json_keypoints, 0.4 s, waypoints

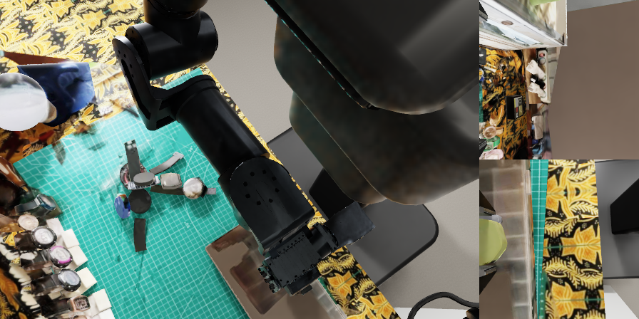R 130 83 57, 0 0 -100, 6 100 0, 51. L 262 234 294, 96 -13 -23, -14 -99 -1, 107. Camera 227 83 830, -18 -26 -95, -82 58 0
{"right": {"points": [129.7, 82.3, 176.6, 128.0, 47.2, 56.5, 132.1, 118.0, 56.8]}, "left": {"points": [146.3, 249.8, 322.4, 253.1, 171.2, 293.6, 270.8, 296.5, 295.3]}}

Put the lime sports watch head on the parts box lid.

{"right": {"points": [128.0, 84.4, 163.1, 127.8, 70.1, 43.0, 129.2, 99.0, 43.1]}}
